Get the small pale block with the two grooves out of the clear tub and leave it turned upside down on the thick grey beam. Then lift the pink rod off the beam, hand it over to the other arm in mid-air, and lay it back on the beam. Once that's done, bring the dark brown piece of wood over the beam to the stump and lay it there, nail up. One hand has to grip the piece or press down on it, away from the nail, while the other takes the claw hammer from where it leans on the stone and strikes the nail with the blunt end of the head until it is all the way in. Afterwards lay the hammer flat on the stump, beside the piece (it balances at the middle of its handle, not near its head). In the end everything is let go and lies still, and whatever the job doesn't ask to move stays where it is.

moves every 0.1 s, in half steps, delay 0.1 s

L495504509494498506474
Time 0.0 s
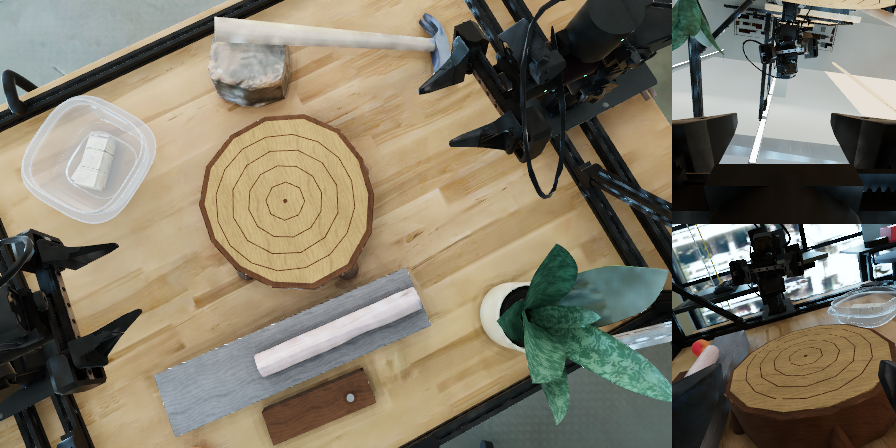C581 R531634303409506460462524589080 L442631254590500544457512589080

L490508519488494510474
L479518536477488517484
L470526548470484527500
L465528558464482533500
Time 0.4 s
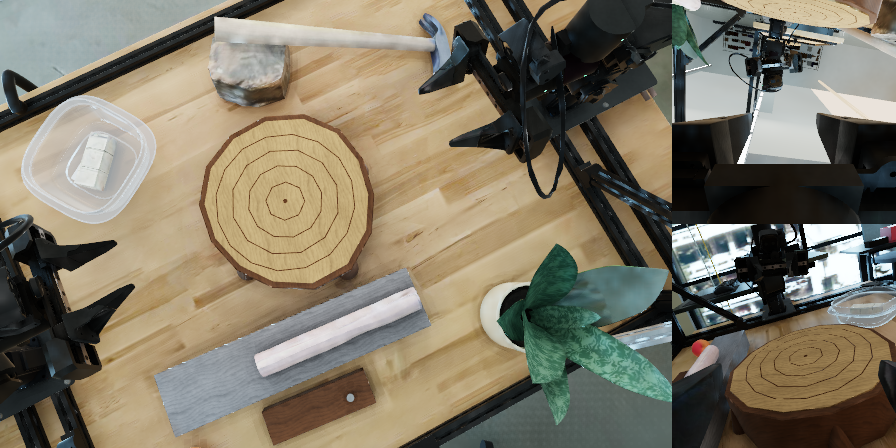C581 R531634303409506460462524589080 L439633259586513549450518585055

L464528560462482534500
L460528563462480534500
L460528563462478534500
L460530563459478535500
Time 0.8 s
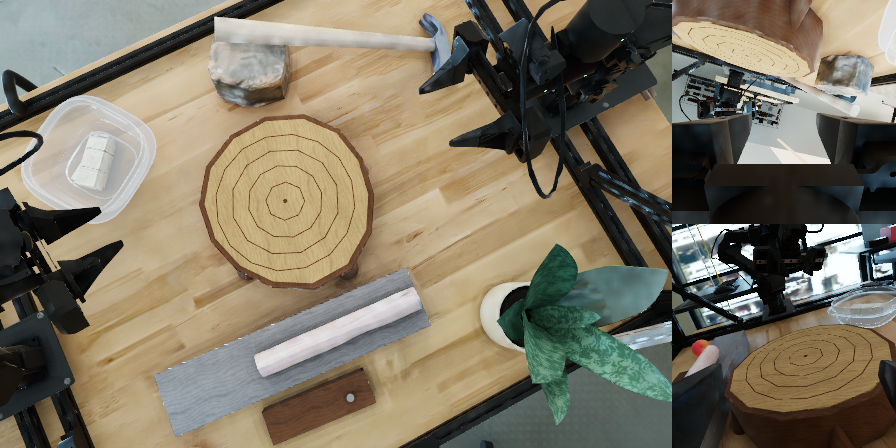C581 R531634303409506460462524589080 L432639271573545551434525571055

L459532564459478535500
L457534563458478537500
L458532562458480537500
L457530561459478535500
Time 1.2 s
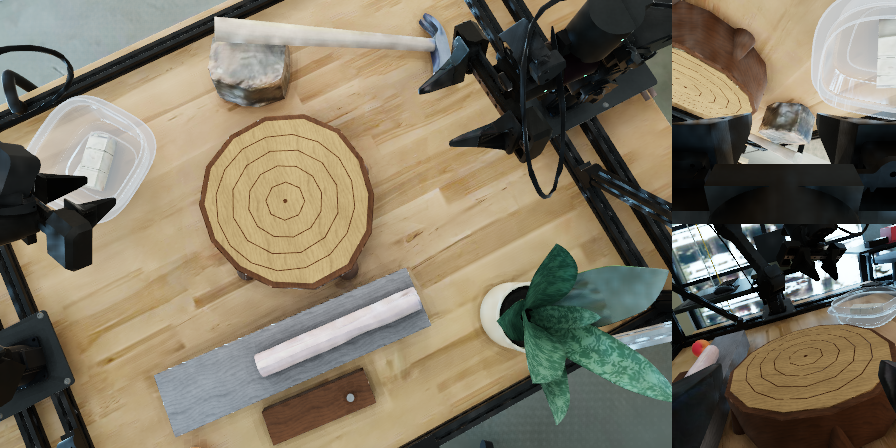C581 R531634303409506460462524589080 L424646284550576542418525551055

L457532561459478535500
L458532559458478537500
L458530559458478537500
L459528555462480534500
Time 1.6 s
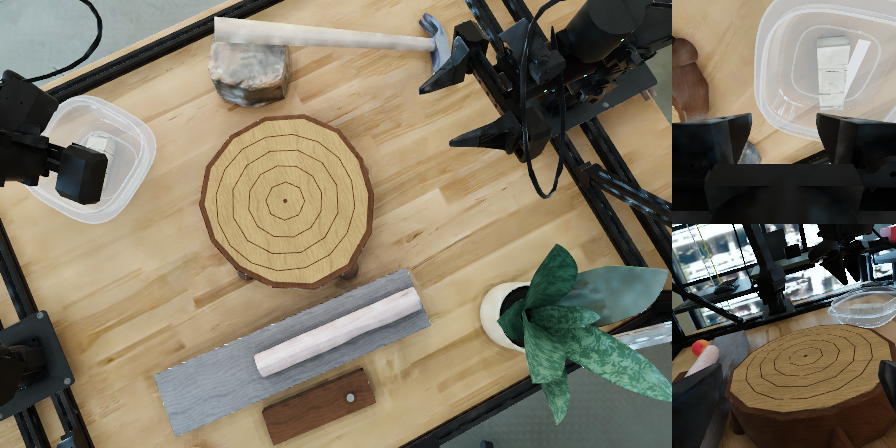C581 R531634303409506460462524589080 L415652296523595522407515533055

L461524552465482531500
L471518537474486523500
L480512525481490515500
L492506511489496508500
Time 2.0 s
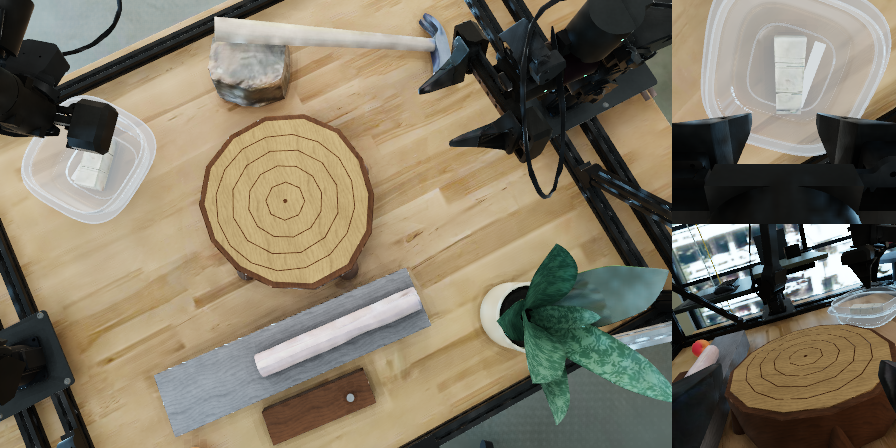C581 R531634303409506460462524589080 L408657305503600503402502520055

L496502503
hold
hold
hold
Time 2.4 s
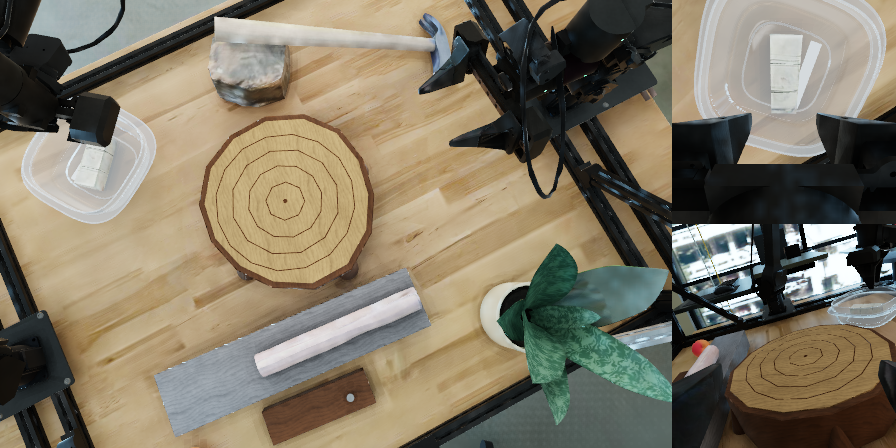C581 R531634303409506460462524589080 L408657306501600499402501519055

L500518500
L501536498
L501564498
L500580500
L501570498
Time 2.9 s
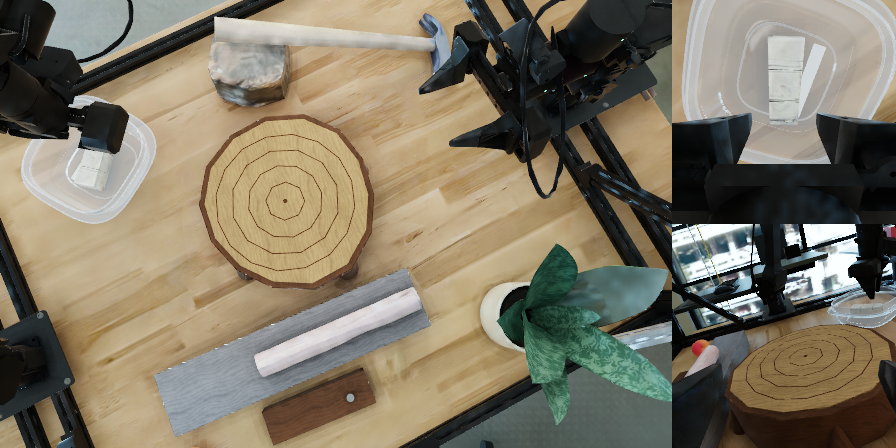C581 R531634303409506460462524589080 L408666305501600499402501519055

L503552499
L502524501503500499460
L499510497500500500460
L500500500500500500460
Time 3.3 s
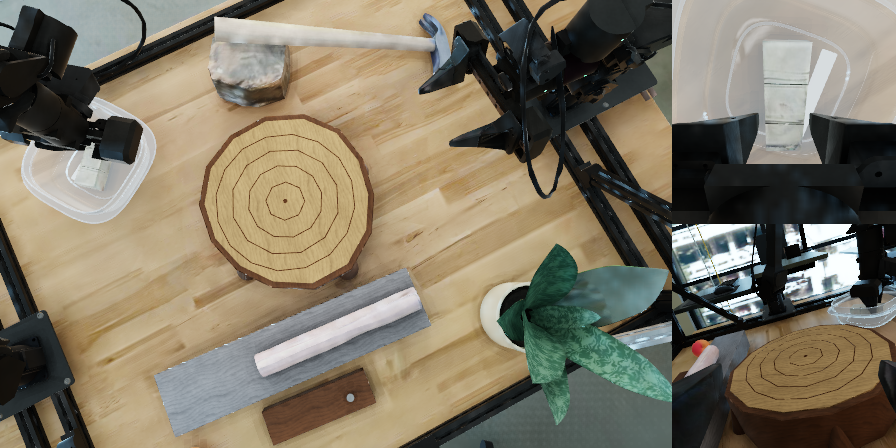C581 R531634303409506460462524589080 L408675305501600500402501519036

L500500500500500500471
L500500500500500500471
L500500500500500500471
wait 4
R496492498499500502500 L501482498
R493480496500498504500 L501464498
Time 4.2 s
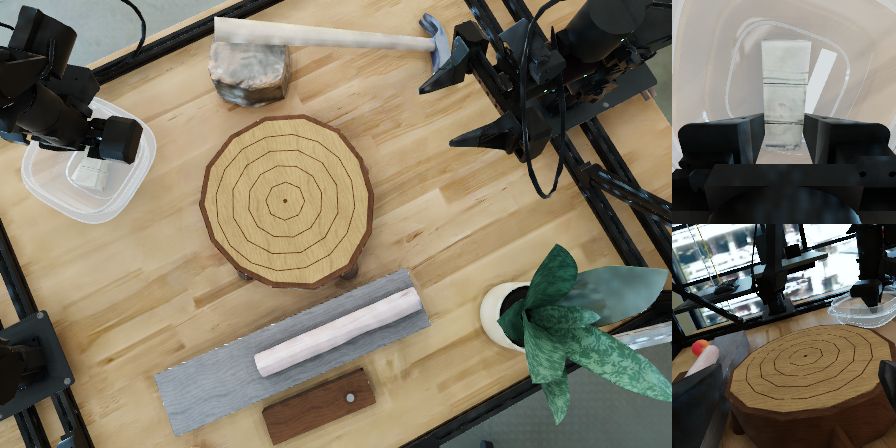C581 R531634303409506460462524589080 L408674305501600500402501519030

R485476494499498506500 L508434497506502497490
R480478491499498506500 L513416493510502494490
R473476488498496508500 L526408489520506488490
R469474486499496511500 L537410481526506484490
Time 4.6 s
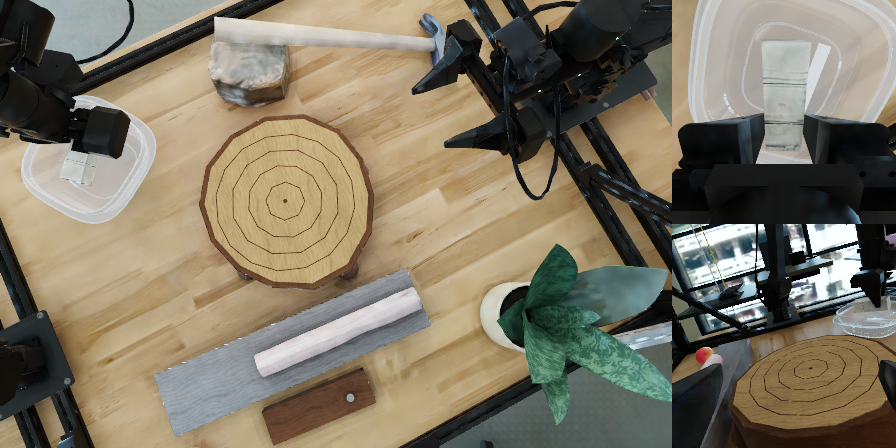C581 R528631301409504458460524589080 L410661304503600505402502520030

R464464483498496512500 L552422473538510479490
R460458481498496512500 L561430471545512474490
R454452480499494515500 L564436468549512472490
R453454477500492513500 L564434468549512472490
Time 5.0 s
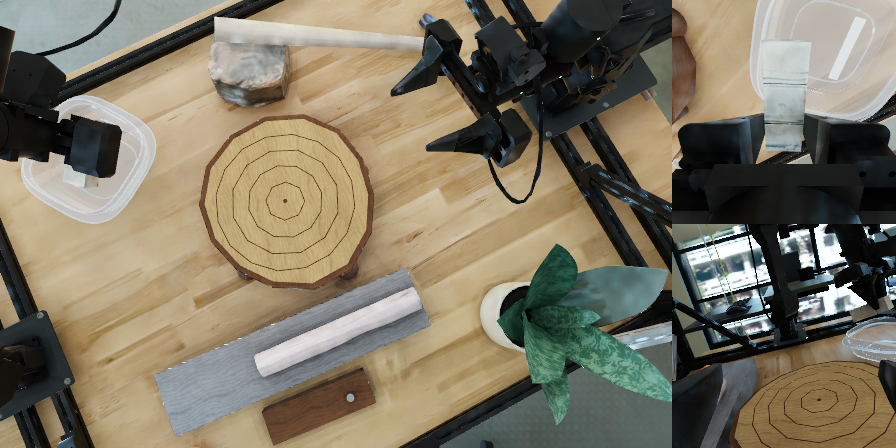C581 R521625298410497456456522587080 L420646299519593531405510529030

R451456477500494513500 L565436467547512471490
R451454477498494512500 L562434467549512472490
R451456477498494512500 L563432466549512472490
R451456477499494515500 L563432466549512472490
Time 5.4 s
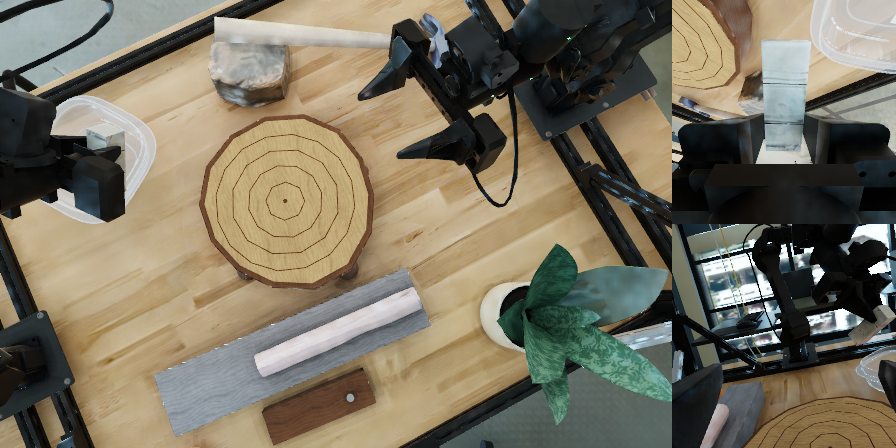C581 R511618293413491452451519585080 L433633293540572556411517542030

R451460477499494515500 L563432466547510471490
R450460476498492517500 L562432465550510470490
R447464476500490518478 L562432465549512472490
R446468474499490520478 L562432465549512472490
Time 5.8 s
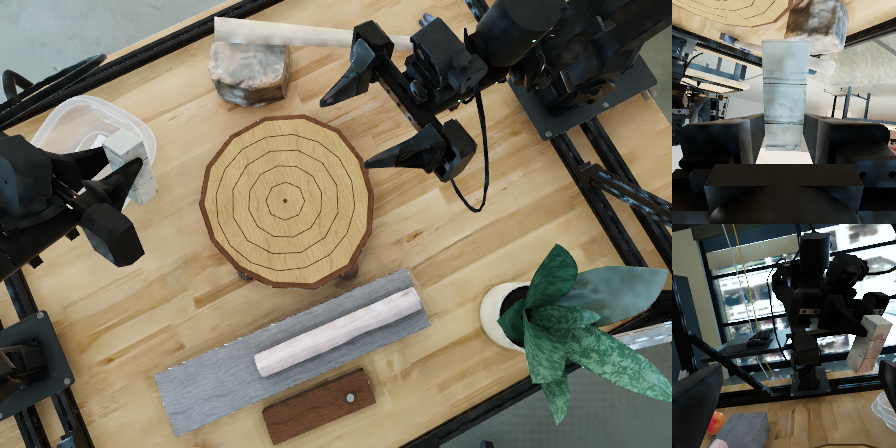C581 R501611289417482448445514582076 L447619286557540572418518555030

R446472474500490522487 L560430464549510472490
R446474474500488522500 L558432463547510471490
R446474474500488522500 L558432463549512472490
R445478471500488522500 L559434461549512472490
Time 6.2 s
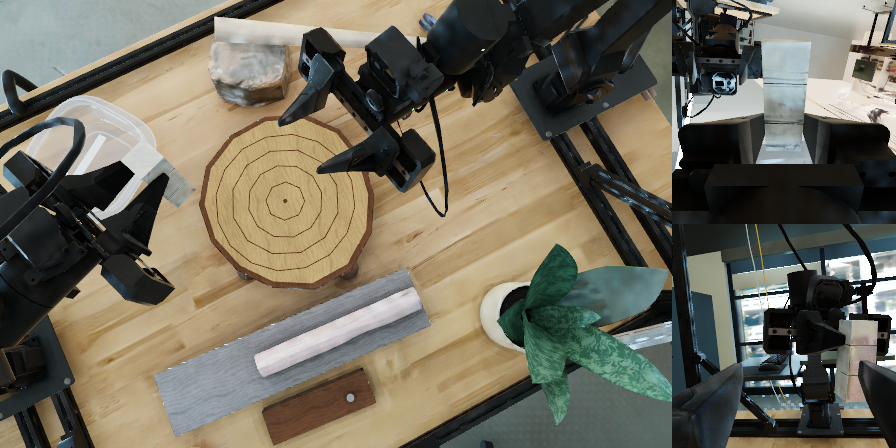C581 R490607283425471441437506578059 L459606279567502574426513566030

R451476469501492516500 L555438464545510474490
R455474469499496511500 L549444467542508477490
R463476471 L536460478532506483490
R468480474 L525472484523504487490
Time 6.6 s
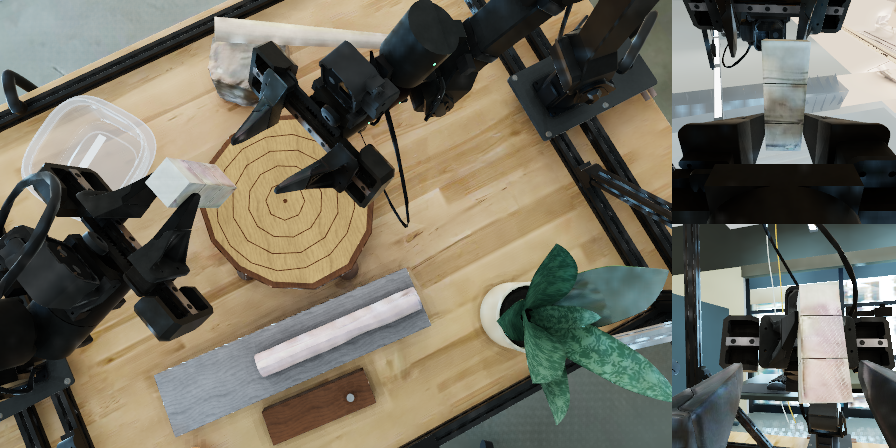C581 R481603277431464438433501574059 L470594272570469565433503574030

R475482478 L513484493510502494490
R477484483 L504494497
R484486487
R488488489
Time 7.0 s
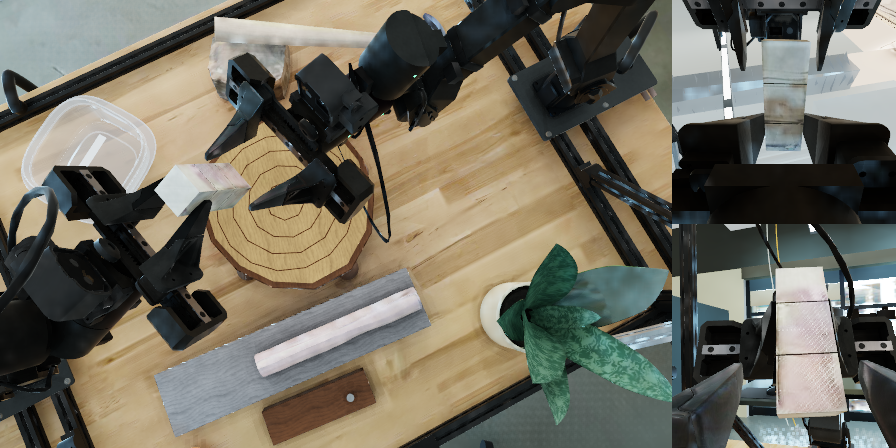C581 R476600273431463438433501574059 L473591271569462561434501575030

R494490494499500502460
R496496498500500500460
R498496499500500500460
R499494497501500503470
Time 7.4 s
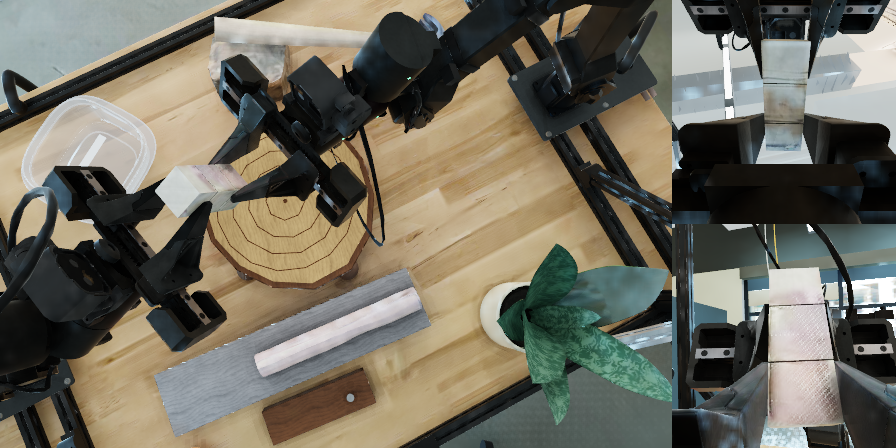C581 R475600273430464438433501575031 L473591271570462561435501576030

R499494497501500503470
R499496497499500502470
R500494500
hold
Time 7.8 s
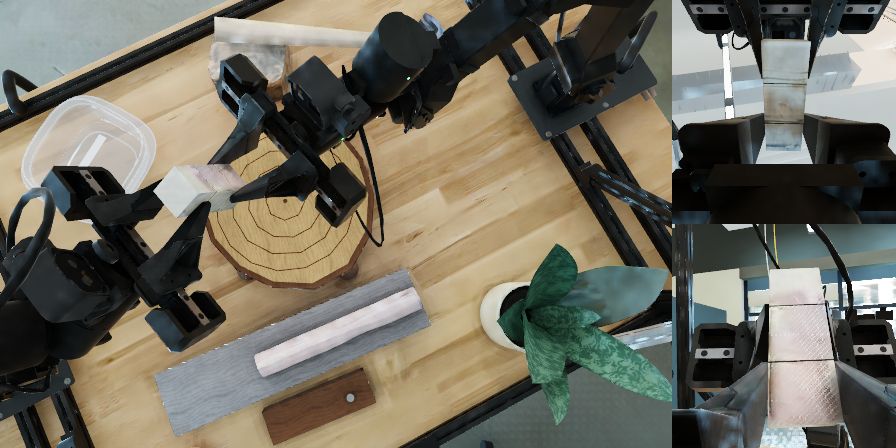C581 R475600273430463438434501575031 L473591270570461561435501576030

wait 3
L500500500500500500525
L500500500500500500525
L502500501500500500522
L501500498500500500505
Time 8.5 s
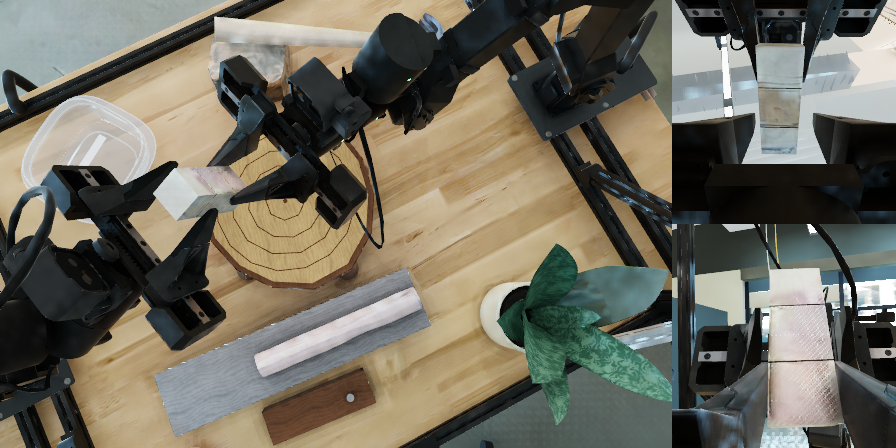C581 R475599272431463438433501574031 L472591271569462561434501575051

hold
hold
hold
R510510507 L488508489
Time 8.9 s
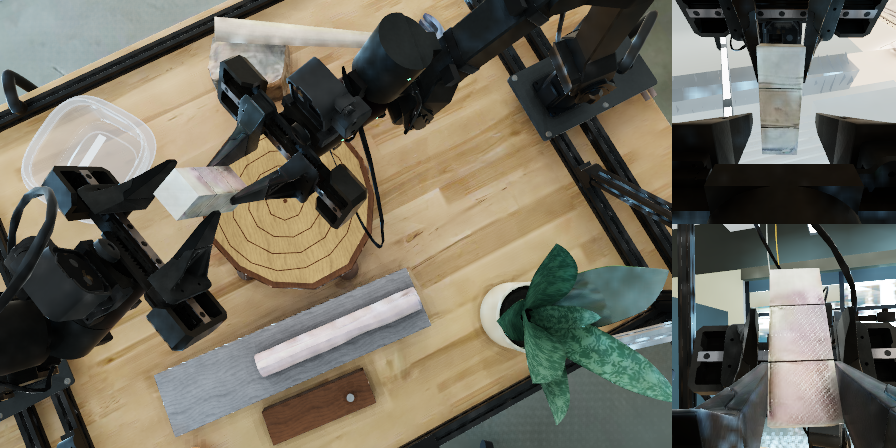C581 R475599272431463438433501574031 L473591271569462561434501575053

R519518515502500496490 L474514477499502502500
R514538491512502486490 L458528464497508510500
R503552465519504476490 L448536457498514517500
R488568433528506465490 L454542462495526531509
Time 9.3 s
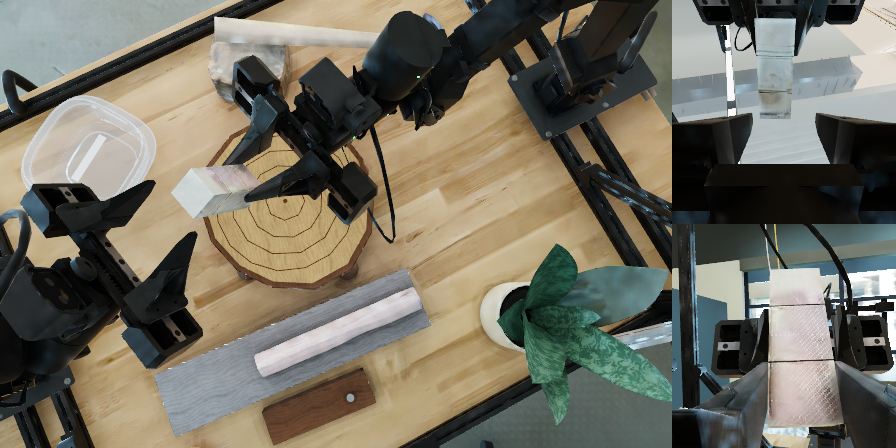C581 R477604272428470437434501575031 L466595266572465559436499577053

R478578418531508455490 L460540472492534541509
R473578409534508452490 L463540476490538545505
R472580408533508454490 L464542474489540546500
R472580408533508454490 L465540477491540547500
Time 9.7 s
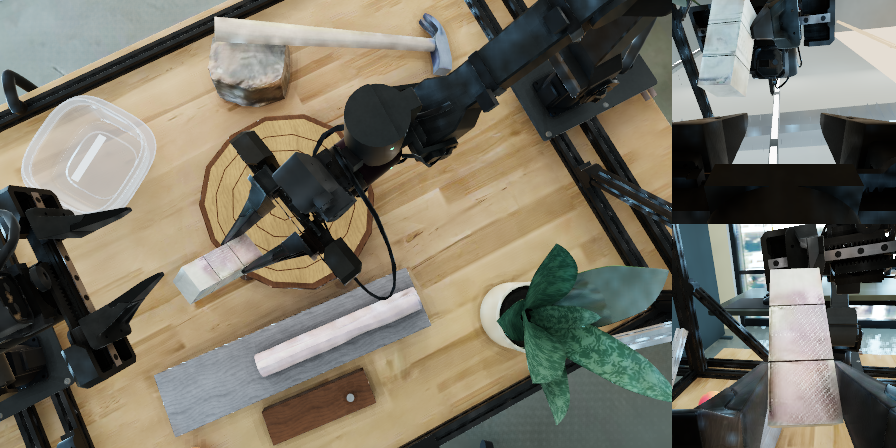C581 R474621255422508438438503578031 L458603260590491542457490590062

R473580409534508452490 L463540476491540547500
R475580410536508453490 L461538475492540545500
R476580408534508452490 L462538473492540545500
R475582414532508456490 L460540477489540546500
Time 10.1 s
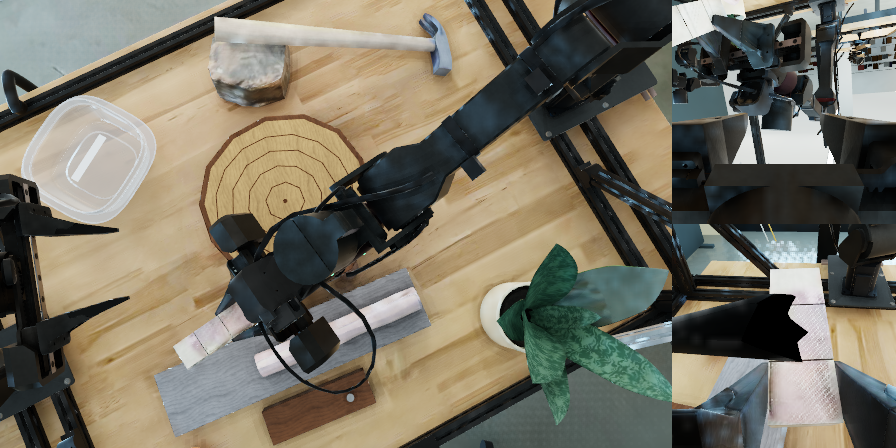C581 R469637237428547448442502582031 L449610255596522515488487598062

R473582418530508460490 L459538479489540546500
R475578444519504476490 L461538479491536543500
R476572469507502490490 L464534479490534540500
R481556490 L474524484493526530500
